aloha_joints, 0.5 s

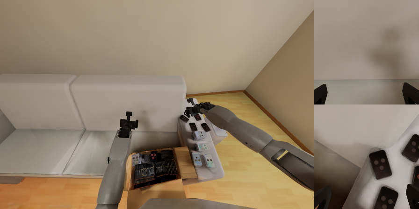R joints -37 -45 55 83 -55 -45 0, 683 -221 455, 49 27 -83, 50 -87 2, 89. L joints -5 8 0 -98 1 39 -1, 605 280 433, 80 7 -59, -1 -99 -13, 89. Torso joints -65. Base. Camera 158 59 1150, 66 0 -75, 0 -100 0
[-0.092, 0.140, -0.006, -1.711, 0.014, 0.686, -0.017, 0.99, -0.638, -0.783, 0.957, 1.451, -0.953, -0.793, -0.002, 0.99, -0.065, 0.000, 0.000, 0.000]

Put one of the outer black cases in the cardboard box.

[-0.092, 0.140, -0.006, -1.711, 0.014, 0.686, -0.017, 0.99, -0.792, -0.924, 1.158, 1.402, -1.143, -0.814, 0.003, 0.99, -0.065, 0.000, 0.000, 0.000]
